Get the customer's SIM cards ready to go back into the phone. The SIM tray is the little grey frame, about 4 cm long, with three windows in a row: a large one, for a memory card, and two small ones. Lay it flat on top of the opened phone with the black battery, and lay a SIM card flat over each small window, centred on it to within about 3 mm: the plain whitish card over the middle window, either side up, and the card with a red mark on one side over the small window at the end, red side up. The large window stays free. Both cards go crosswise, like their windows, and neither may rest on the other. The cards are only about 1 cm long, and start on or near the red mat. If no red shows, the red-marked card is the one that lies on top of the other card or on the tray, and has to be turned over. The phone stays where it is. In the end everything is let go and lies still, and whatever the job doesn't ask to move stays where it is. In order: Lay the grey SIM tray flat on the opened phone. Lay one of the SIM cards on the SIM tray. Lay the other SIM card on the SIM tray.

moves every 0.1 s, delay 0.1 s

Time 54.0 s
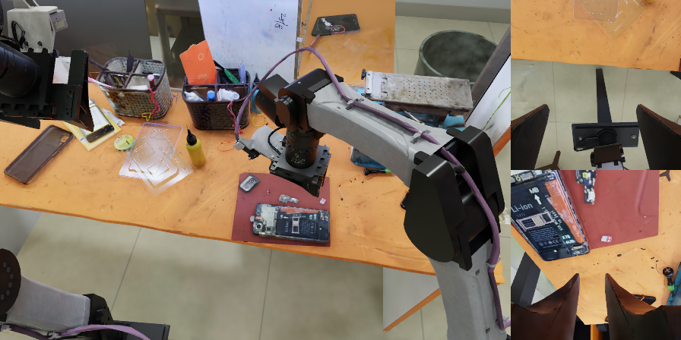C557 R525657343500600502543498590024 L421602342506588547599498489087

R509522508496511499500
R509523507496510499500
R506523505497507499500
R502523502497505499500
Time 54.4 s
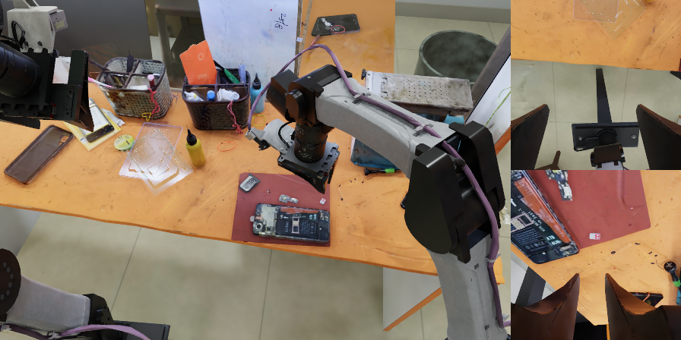C557 R528660346501600502551498586024 L421602342506588547599498489087

R502525498496503499500
R504528496495502498500
R505528495495502498500
R505527494494502498500
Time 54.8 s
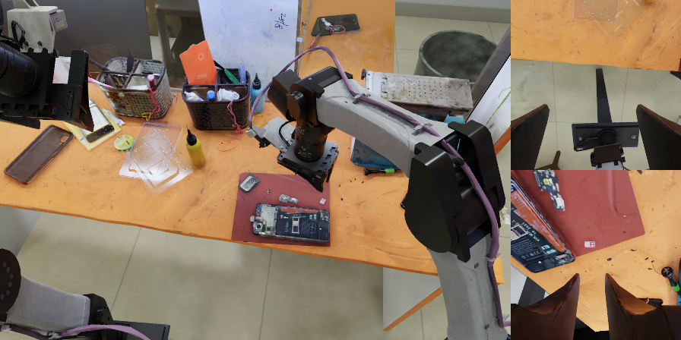C557 R527662347500600503551497586024 L421602342506588547599498489087

R505527494494502498500
R505525494494502498500
R505523494494502498500
R505521494495502498500
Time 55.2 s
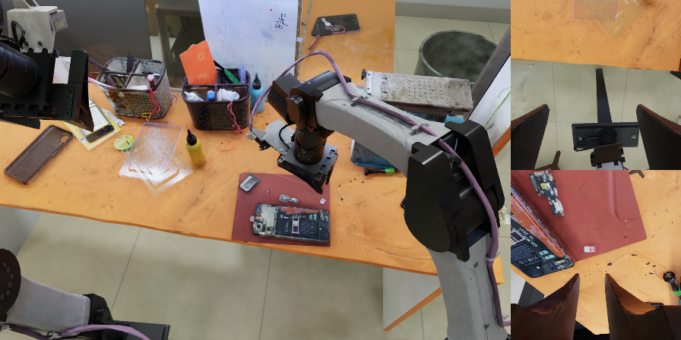C557 R527663347500600503551498586024 L421602342506588547599498489087

R505521495495502498500
R505520494495502498500
R504519494495502498500
R504516495495502498500
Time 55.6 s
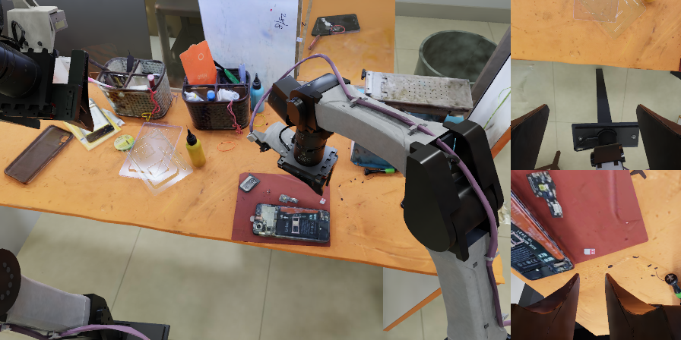C557 R528666346501600501552498585024 L421602342506588547599498489087

R502510497497501499500
R500504499
hold
hold
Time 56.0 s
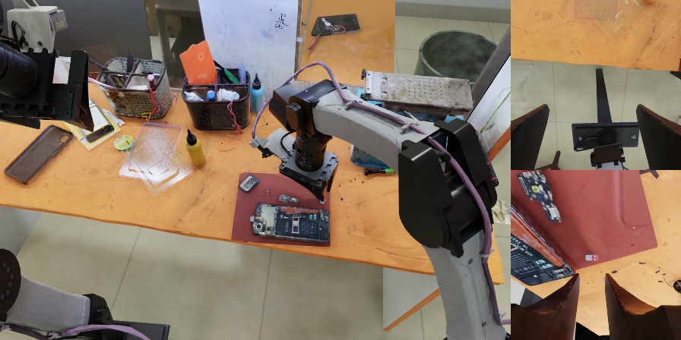C557 R528669345502600499553500585024 L421602342506588547599498489087

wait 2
R499502501
R499505501
R499508501
R499510501
R500511501
R500509500
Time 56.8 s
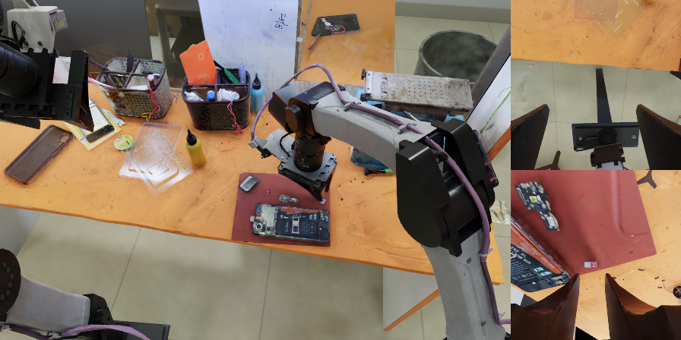C557 R528671346501600499553500585024 L421602342506588547599498489087

R500508499
R500508500
R500508499
R501507499
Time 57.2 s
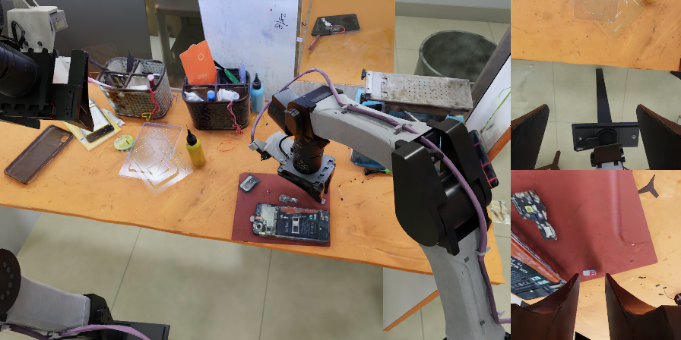C557 R527673346501600499553500585024 L421602342506588547599498489087

R501505499
R500503499
R500502499
R501502499
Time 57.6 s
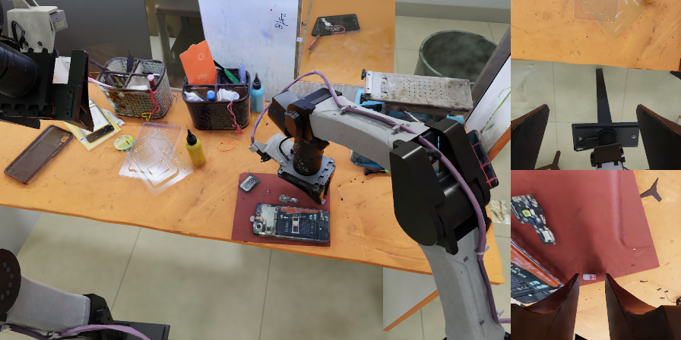C557 R528674346502600499553500585024 L421602342506588547599498489087

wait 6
R500501500
hold
hold
R500501500
R500501500500500500495
R500500500500500500495
R500500500500500500494
R500500500500500500494
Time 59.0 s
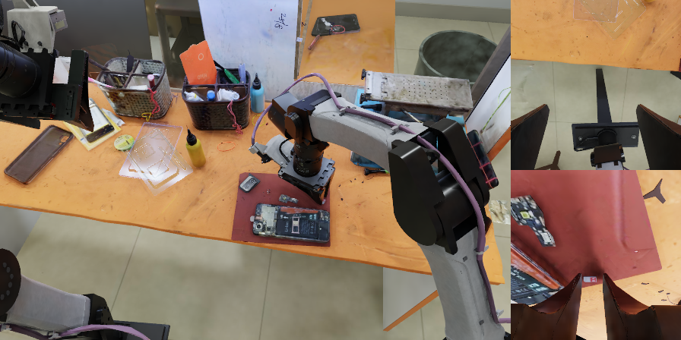C557 R528675346502600499553500585019 L421602342506588547599498489087

R500500500500500500494
R500500500500500500494
R500500500500500500495
R500500500500500500495
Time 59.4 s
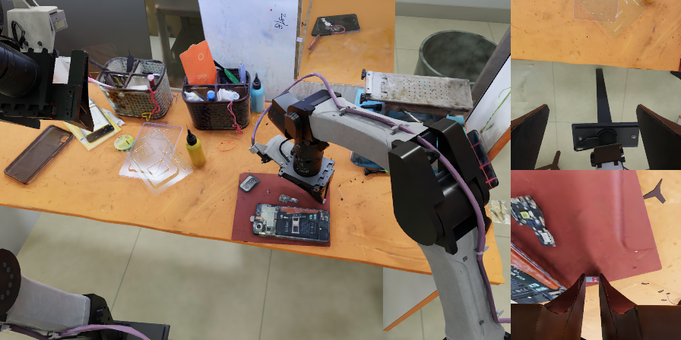C557 R528675346502600499553500585012 L421602342506588547599498489087

R500500500500500500495
R500500500500500500495
R500500500500500500507
hold
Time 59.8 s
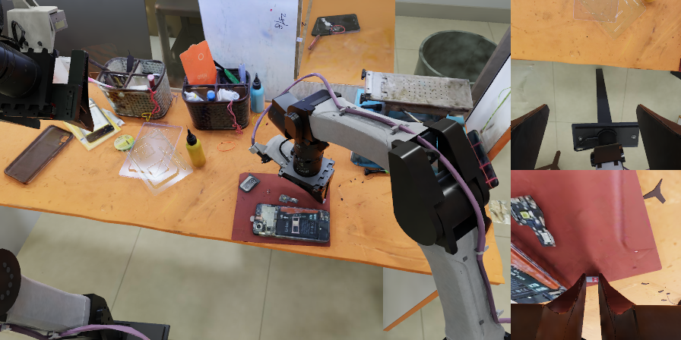C557 R528675346502600499553500585011 L421602342506588547599498489087

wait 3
R500499500
R500498500
R500496500
R500493501
R499487501
R499482502
R497472505
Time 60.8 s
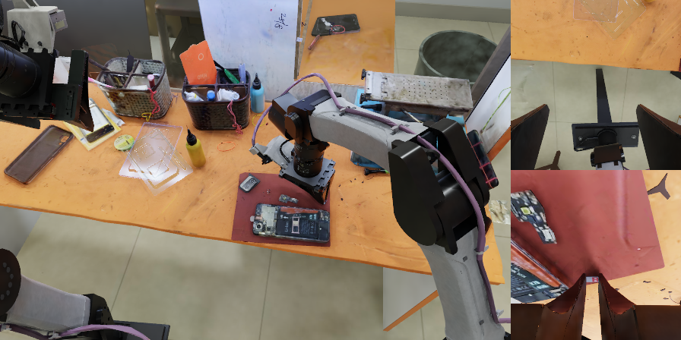C557 R529674345503600496553501585011 L421602342506588547599498489087

R495464507503500502500
R493461507504503503500
R491462507505507503500
R488468503505514503500
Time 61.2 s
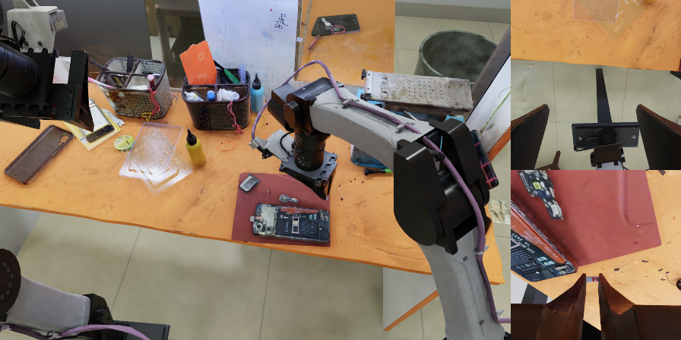C557 R528667345504600495555502584011 L421602342506588547599498489087

R486474501505519503500
R485480497504524502500
R484482495504526502500
R483484495504528502500
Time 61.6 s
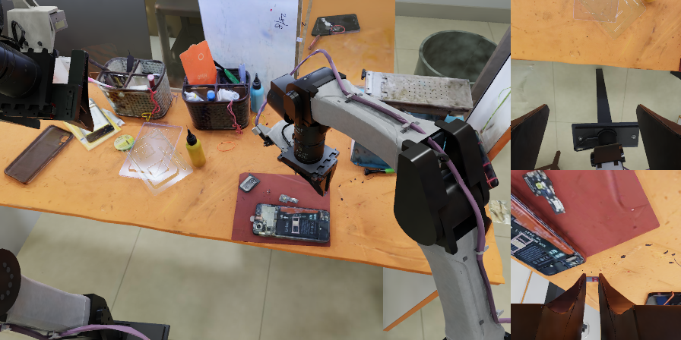C557 R527663344503600496571501571011 L421602342506588547599498489087

R481484493504529501500
R481483493504529501500
R481483494504529502500
R482484494504530502500
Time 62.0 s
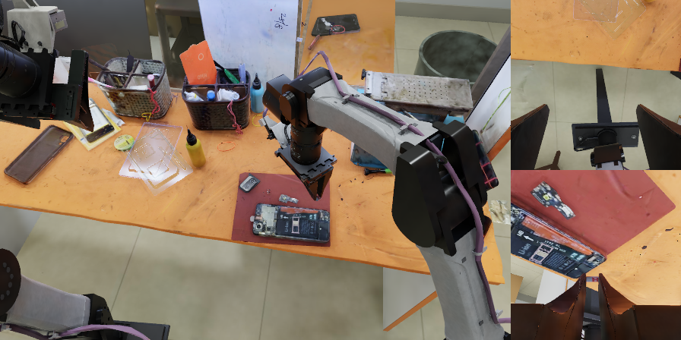C557 R523663341504600496587499549011 L421602342506588547599498489087

R482484494504530501500
R482483493504530501500
R482482492505529501500
R483483493505529502500
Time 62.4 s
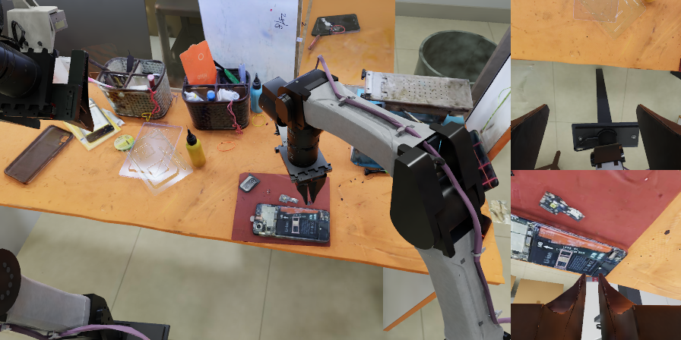C557 R519663339504600495597497522011 L421602342506588547599498489087

R484483492505528502500
R488487492504524502500
R488490495505520502500
R491488497505513502500
